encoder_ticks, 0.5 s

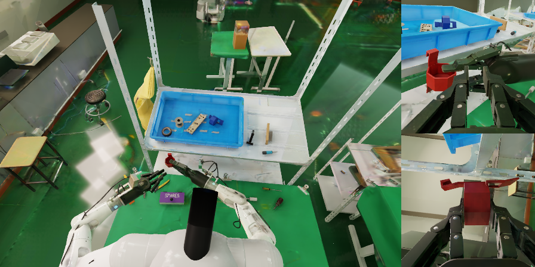R joints 57 -74 -36 70 -51 -35 70, 511 165 266, 49 87 3, 12 -4 -99, 31. L joints -20 36 -10 -70 28 72 13, 418 195 313, 65 -76 2, -76 -65 6, 19. Camera -117 1 1281, 65 1 -76, 4 -100 3
2698,1202,1637,2840,1471,1650,2844,31,1817,2458,1929,1249,2364,2872,2196,19

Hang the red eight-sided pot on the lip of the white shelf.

2682,1116,1539,2857,1481,1866,2876,0,1817,2458,1929,1249,2364,2872,2195,20
